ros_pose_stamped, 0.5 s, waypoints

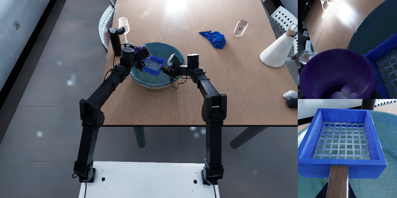R 580 -99 154, 40 83 -40, 90 -44 -2, 20. L 629 65 244, 90 -26 -35, -43 -51 -74, 64. Camera -127 -28 980, 52 3 -85, 2 -100 -2
right_pose: {position: {x: 0.5800, y: -0.0991, z: 0.1539}, orientation: {x: -0.714, y: -0.436, z: -0.460, w: 0.298}}
right_gripper: {position: 0.0200}
left_pose: {position: {x: 0.6295, y: 0.0646, z: 0.2443}, orientation: {x: -0.679, y: 0.461, z: -0.543, w: 0.177}}
left_gripper: {position: 0.0638}

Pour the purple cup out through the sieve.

right_pose: {position: {x: 0.5800, y: -0.0990, z: 0.1539}, orientation: {x: -0.714, y: -0.436, z: -0.460, w: 0.298}}
right_gripper: {position: 0.0000}
left_pose: {position: {x: 0.6402, y: 0.0583, z: 0.2513}, orientation: {x: -0.667, y: 0.467, z: -0.543, w: 0.204}}
left_gripper: {position: 0.0498}
